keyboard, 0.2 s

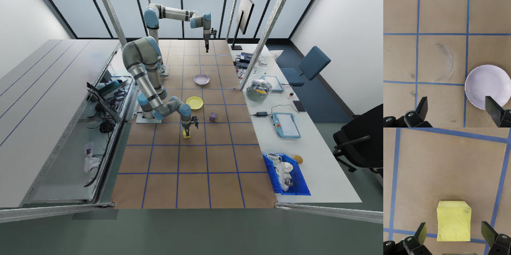R -38 934 517, 0 100 0, 16 0 -99, 87. L 170 712 1421, 10 99 10, 4 10 -99, 87. Camera 1009, 0 86 51, 100 0 0

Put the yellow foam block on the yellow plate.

R> f12 x3
